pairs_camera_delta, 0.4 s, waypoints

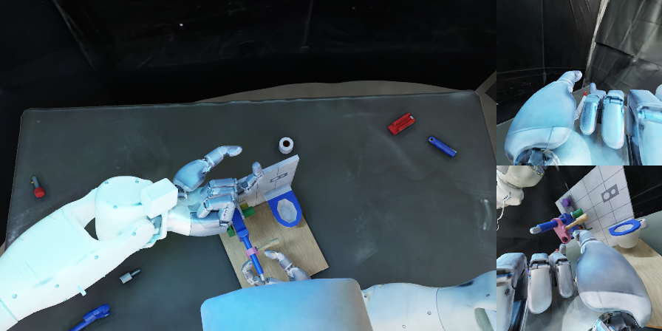R 22 192 907, -52 -83 -21, 85 -51 -9, 31, tips -43 -76 199, -39 -112 197, -20 -77 98, -1 -80 91, 17 -86 81. L -2 -11 735, 68 -72 -14, 72 62 31, 31, tips -47 78 196, -45 117 196, -20 75 101, 1 78 94, 18 84 83. Camera 1037, 0 -33 -94

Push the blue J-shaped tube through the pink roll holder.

R: position x=+34 y=+6 z=-24 rotation rx=+5.1 ry=-1.0 rz=-1.3 grip=+2 thumb thumb_x=+0 thumb_y=+0 thumb_z=+0 index index_x=+0 index_y=+0 index_z=+0 middle middle_x=+0 middle_y=+0 middle_z=+0 ring ring_x=+0 ring_y=+0 ring_z=+0 | L: position x=-97 y=+36 z=+33 rotation rx=+10.6 ry=-22.3 rz=-1.5 grip=+3 thumb thumb_x=+0 thumb_y=+0 thumb_z=+0 index index_x=+0 index_y=+0 index_z=+0 ring ring_x=+0 ring_y=+0 ring_z=+0
